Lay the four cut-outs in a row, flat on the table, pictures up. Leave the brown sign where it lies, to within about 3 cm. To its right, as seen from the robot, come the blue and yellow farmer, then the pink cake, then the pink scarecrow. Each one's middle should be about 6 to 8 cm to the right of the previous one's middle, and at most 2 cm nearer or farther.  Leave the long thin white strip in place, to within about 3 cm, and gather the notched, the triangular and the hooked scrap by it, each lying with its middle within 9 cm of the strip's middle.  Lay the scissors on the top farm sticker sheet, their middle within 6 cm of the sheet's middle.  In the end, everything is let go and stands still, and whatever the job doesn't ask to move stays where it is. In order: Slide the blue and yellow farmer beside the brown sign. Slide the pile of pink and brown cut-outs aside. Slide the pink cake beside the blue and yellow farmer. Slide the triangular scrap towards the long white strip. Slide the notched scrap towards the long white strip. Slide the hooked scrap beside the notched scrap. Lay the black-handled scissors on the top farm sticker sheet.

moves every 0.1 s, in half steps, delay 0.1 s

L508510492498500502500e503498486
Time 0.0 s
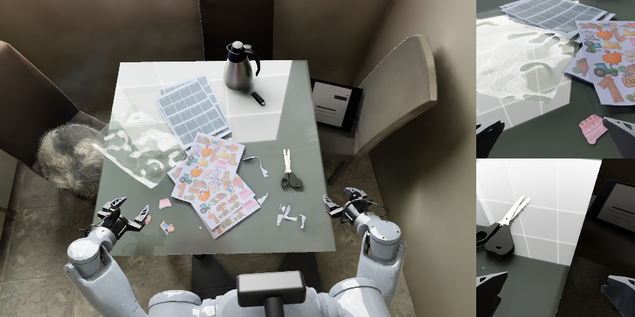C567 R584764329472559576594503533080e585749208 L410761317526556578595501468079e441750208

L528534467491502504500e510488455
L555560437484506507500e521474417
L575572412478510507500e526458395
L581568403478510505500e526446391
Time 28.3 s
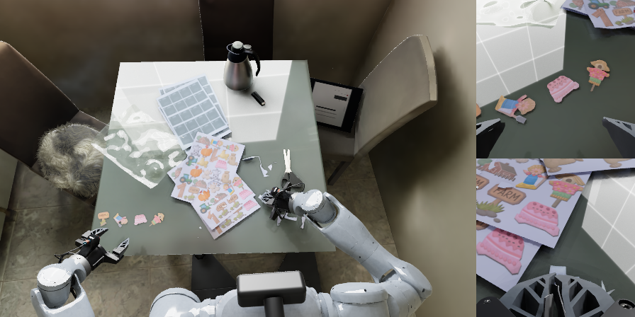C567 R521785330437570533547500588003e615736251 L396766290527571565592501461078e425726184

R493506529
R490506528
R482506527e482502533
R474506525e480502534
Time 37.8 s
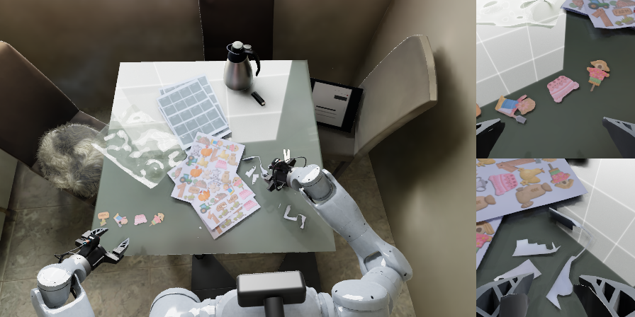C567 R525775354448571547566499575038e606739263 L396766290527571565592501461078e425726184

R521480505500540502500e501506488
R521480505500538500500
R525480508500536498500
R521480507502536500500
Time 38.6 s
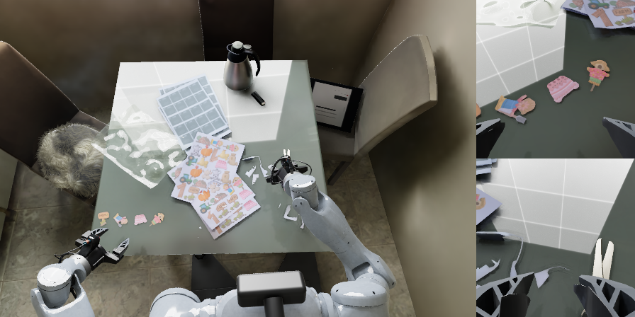C567 R535768357481571568596499527038e597746258 L396766290527571565592501461078e425726184

hold
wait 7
R500500502e505496503
R499506506502504502500e516488510
R505518507502506500500e531476517
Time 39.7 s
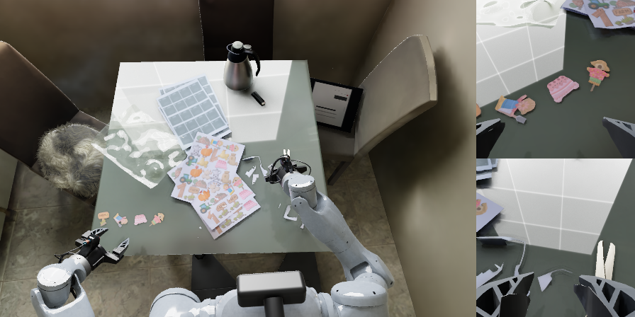C567 R534768357481570569596501526038e597746258 L396766290527571565592501461078e425726184

R515530507500510500500e542466522
R529538507500516498500e548458525
R546544506499520496500e550454523
R557546502497520495500e545456518
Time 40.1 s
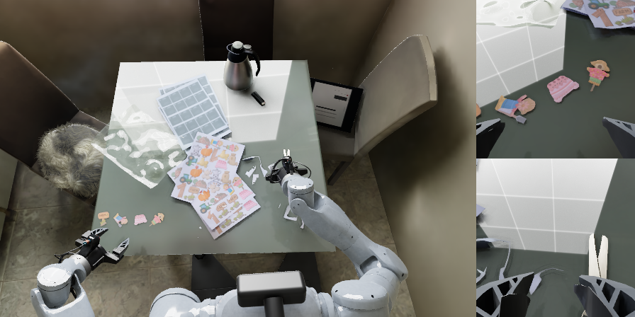C567 R538774359486569571599502517038e604740262 L396766290527571565592501461078e425726184

R559538501497518495500e536462512
R544526497497512495500e523476505
R521510499e510488502
R506504499
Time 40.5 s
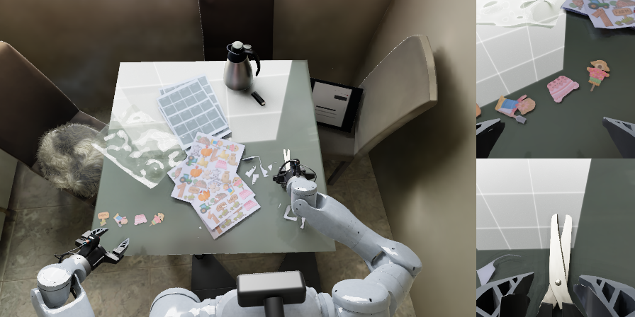C567 R547780359495571571600500506038e611734264 L396766290527571565592501461078e425726184

hold
hold
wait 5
R500502502
R499506506
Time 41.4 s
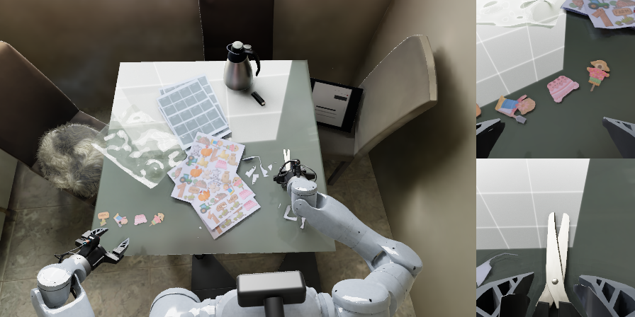C567 R547780359496571570600500506038e611733265 L396766290527571565592501461078e425726184

R496508507
R495508505
R495508505
R495510505502502500500
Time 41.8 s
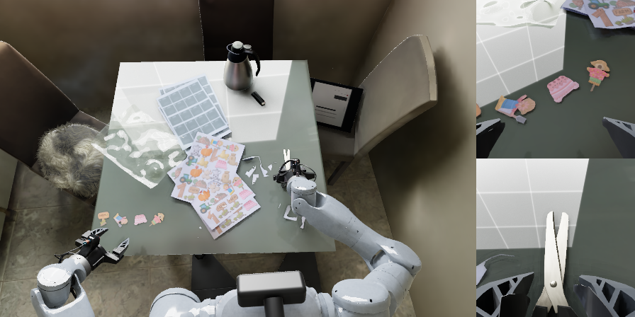C567 R547782360496571570600500505038e610734265 L396766290527571565592501461078e425726184

R495510503
R494512501
R496514501
R496512499
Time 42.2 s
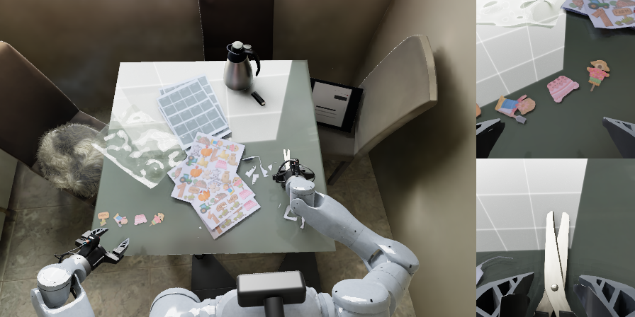C567 R547784361497570571600500504038e609734265 L396766290527571565592501461078e425726184

R497512497
R497512497
R497514497
R497512497
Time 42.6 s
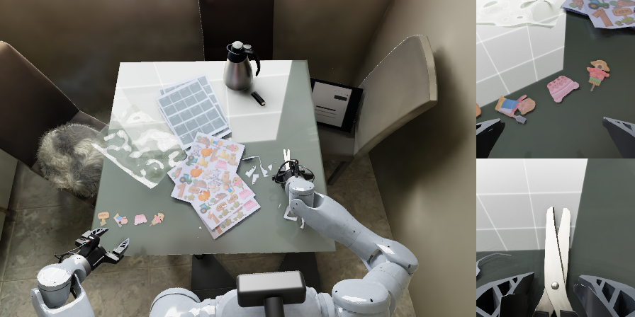C567 R547785362497570571600500504038e609735265 L396766290527571565592501461078e425726184

R497514495
R497518495
R500500500500500500500
R500500500
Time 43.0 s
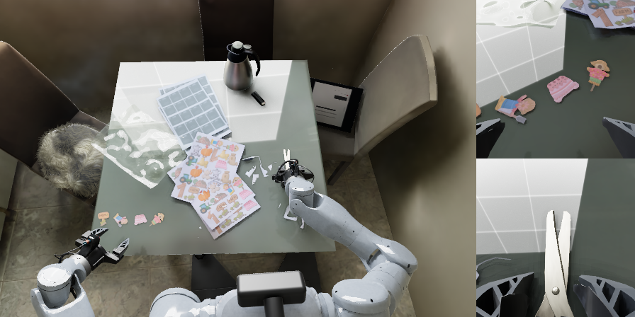C567 R547785362497569572600500504038e609735265 L396766290527571565592501461078e425726184

hold
hold
R500502500500500500462
R500502500500500500462
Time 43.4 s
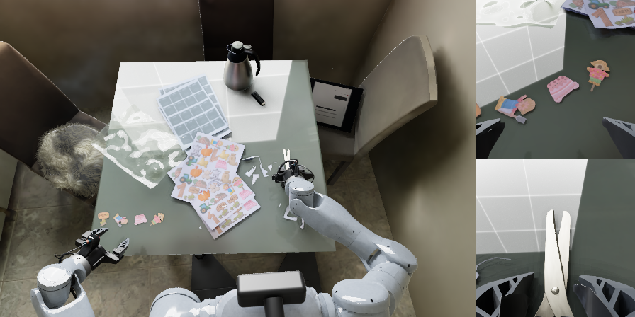C567 R547785362497569572600500504031e609735265 L396766290527571565592501461078e425726184

R498502500500500500477
R498502498500500500485
R498502498500500500485
R498502498500500500485
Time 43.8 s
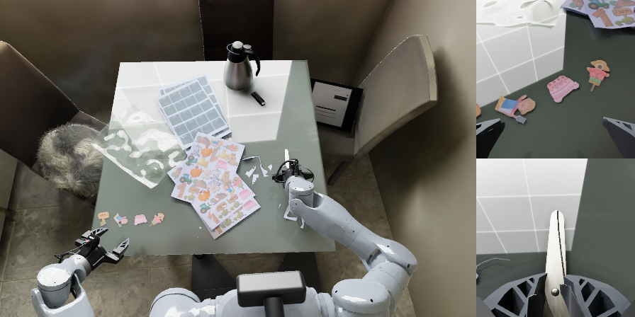C567 R547785362497569572600500504016e609735265 L396766290527571565592501461078e425726184

R498494498
R498488498
R494466501500490500490
R489448504502480500490
R465430511504472501490
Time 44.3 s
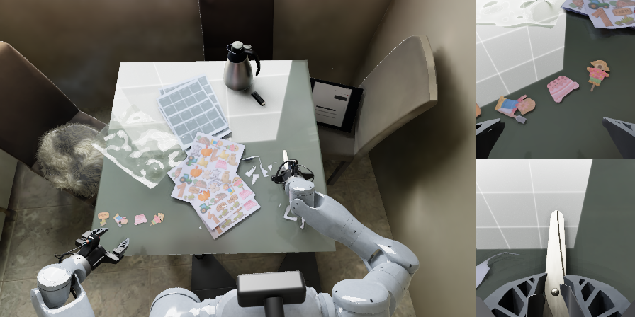C567 R545783361493570571600500509016e609734266 L396766290527571565592501461078e425726184

R443426510504468501490
R426424510504466501490
R424432510502466500490
R451456508504480501490
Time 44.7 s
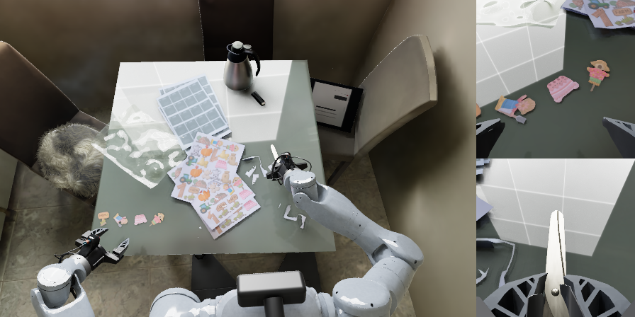C567 R534771362477570567595500532016e611730270 L396766290527571565592501461078e425726184

R486478509504494501490
R498494502
R502494502
R503496503
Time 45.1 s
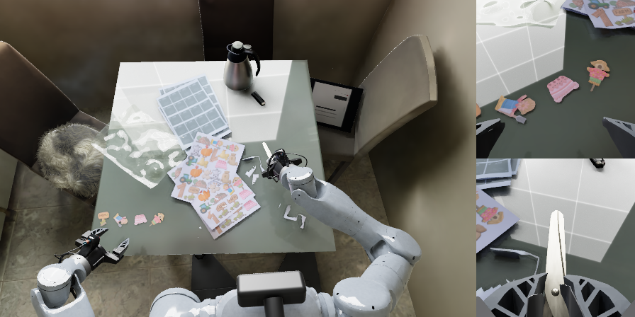C567 R529767362473569567593500538016e609729273 L396766290527571565592501461078e425726184

R502496502
R500494502
R500496502
hold
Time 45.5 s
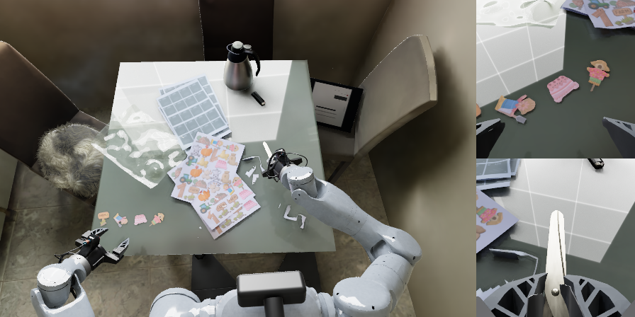C567 R529767362473569567593500538016e609729273 L396766290527571565592501461078e425726184

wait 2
R487504503500498502490e492502506
R447518509497492503490e472508523
R395534511496482507490e443512545
R348542511496472509490e419508560
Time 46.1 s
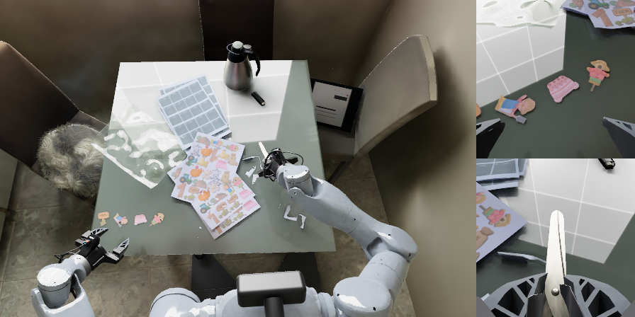C567 R522769363469569565591502542016e605729276 L396766290527571565592501461078e425726184

R324542506496466507490e400500570
R316536498500462502490e390488572
R326528492503462497490e389478565
R351520489508464494490e398472553
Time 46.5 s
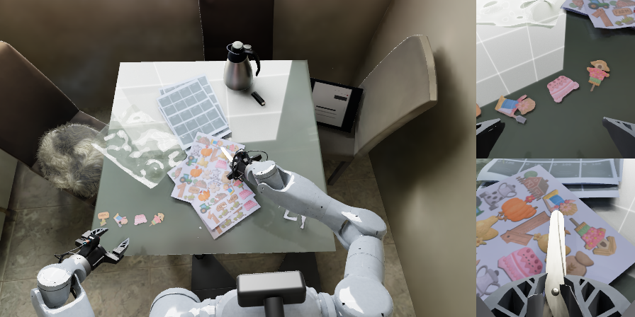C567 R488778363451569553578506563016e587729288 L396766290527571565592501461078e425726184

R389512492508470492490e419472539
R435506496506482493490e450480522
R475500501503494497490e477490509
R494500501
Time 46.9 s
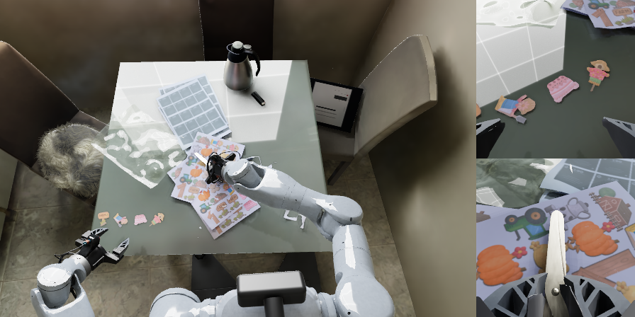C567 R469780362445569547565500576016e573724295 L396766290527571565592501461078e425726184

hold
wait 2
R498506500
R498508500
R498510500
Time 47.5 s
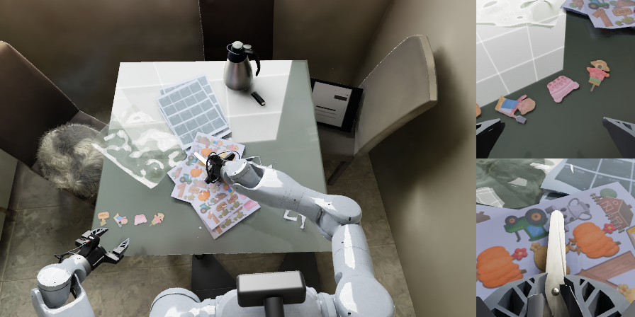C567 R468780362446569547565500576016e572724296 L396766290527571565592501461078e425726184

R498512498
R498514498
R499510496
R498510498
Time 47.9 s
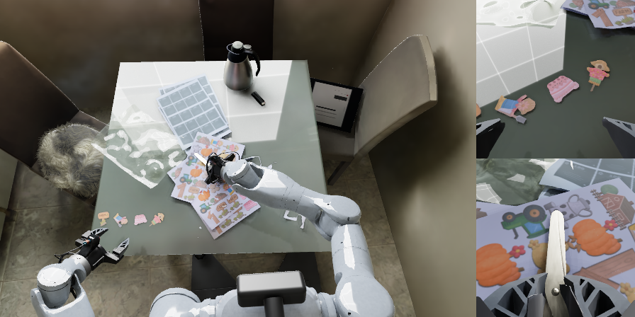C567 R468782362446569547565500576016e572724296 L396766290527571565592501461078e425726184

R498510498
R500512498
R499512496
R499514496
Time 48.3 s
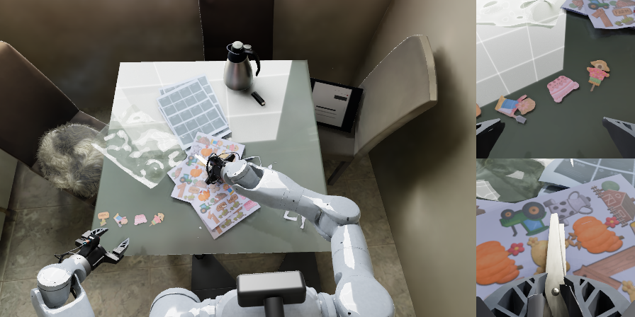C567 R468783362446569547565500576016e572725295 L396766290527571565592501461078e425726184

R499516496
R500500500
R500500500500500500490
hold
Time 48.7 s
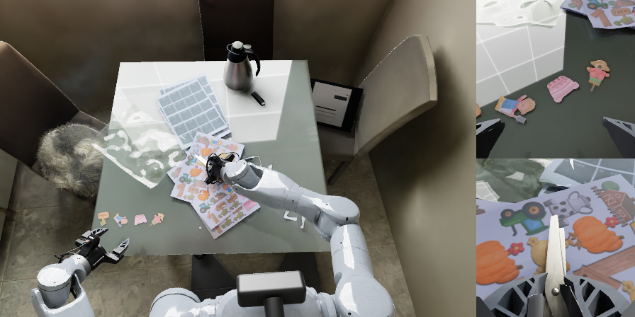C567 R468783363445569547565500576016e571725295 L396766290527571565592501461078e425726184

hold
R500502498500500500517
R500498498500500500517
R500496498500500500522
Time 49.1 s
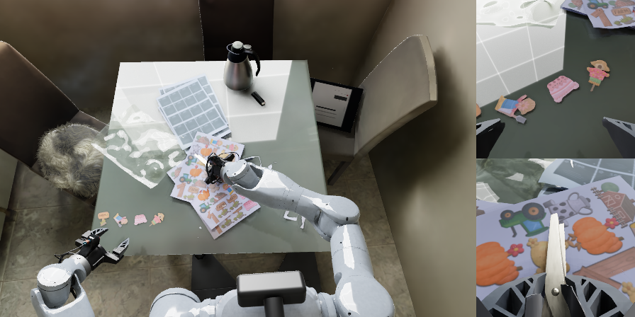C567 R468783363445569548565500576024e571725295 L396766290527571565592501461078e425726184

R502496500500500500510
R507482497500500500535
R512468492500500500531
R532442474500500502518
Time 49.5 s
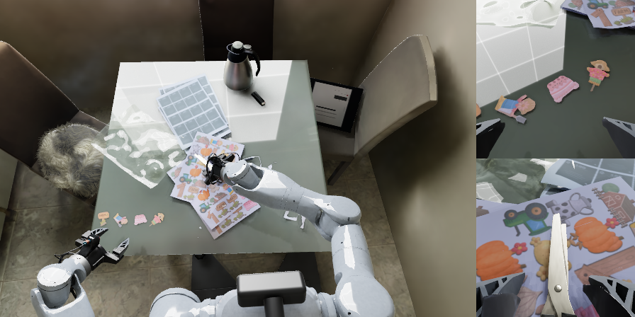C567 R469780361445569547565499576067e575724295 L396766290527571565592501461078e425726184

R552426458
R550432458
R541444464
R523470481
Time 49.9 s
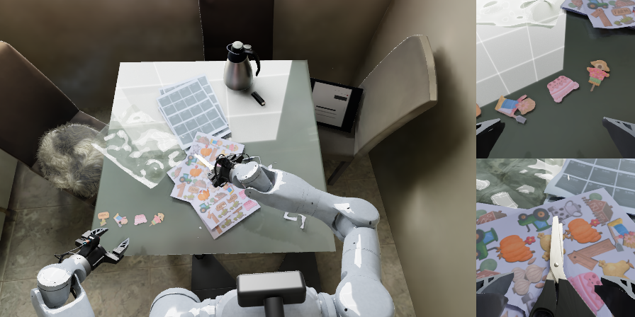C567 R477768354445569547565500576069e584723294 L396766290527571565592501461078e425726184

R507488495e512488503
Re503490505
hold
hold
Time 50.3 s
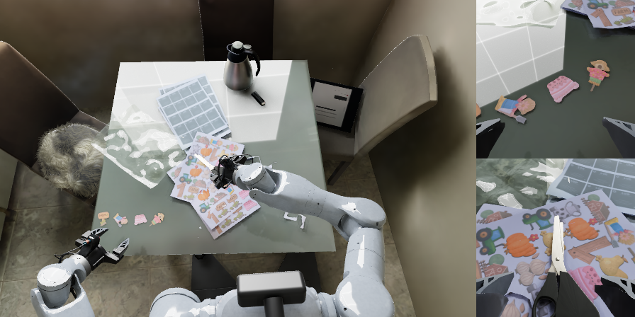C567 R479766353445569547565500576069e587722293 L396766290527571565592501461078e425726184

hold
hold
hold
hold
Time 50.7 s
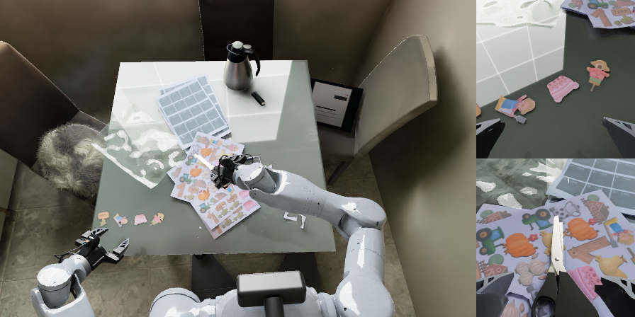C567 R479766353445569547565500576069e587722293 L396766290527571565592501461078e425726184

hold
hold
hold
hold
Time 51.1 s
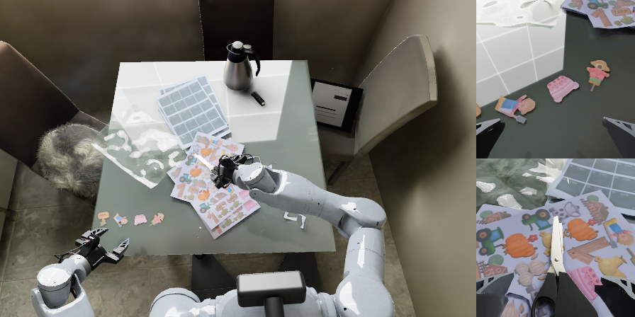C567 R479766353445569547565500576069e587722293 L396766290527571565592501461078e425726184

hold
hold
hold
hold
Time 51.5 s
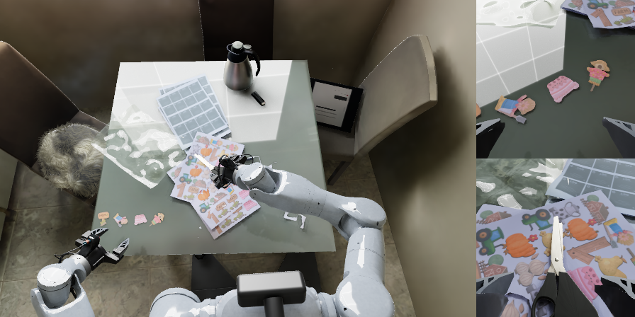C567 R479766353445569547565500576069e587722293 L396766290527571565592501461078e425726184

done
